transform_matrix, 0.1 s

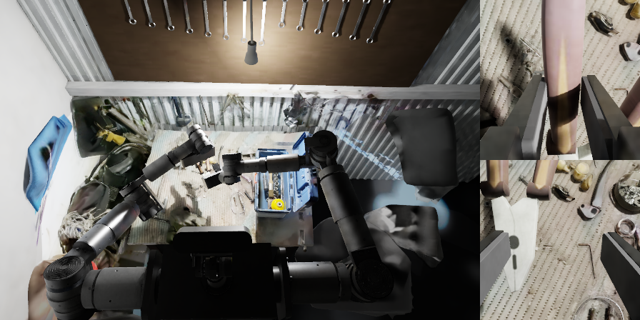R 516 36 183, 53 25 -81, 43 -91 0, 50. L 580 120 164, 12 7 -99, 43 -90 -1, 17. Camera -138 -50 1319, 54 -2 -84, -3 -100 1
right matrix: 0.731 0.425 0.534 0.516 0.341 -0.905 0.254 0.036 0.592 -0.004 -0.806 0.183; gripper: 0.050
left matrix: 0.895 0.431 0.117 0.580 0.427 -0.902 0.065 0.120 0.134 -0.008 -0.991 0.164; gripper: 0.017

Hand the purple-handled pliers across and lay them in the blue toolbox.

right matrix: 0.696 0.473 0.541 0.502 0.379 -0.881 0.283 0.068 0.610 0.008 -0.792 0.178
left matrix: 0.895 0.430 0.117 0.580 0.425 -0.903 0.065 0.120 0.133 -0.008 -0.991 0.164; gripper: 0.000
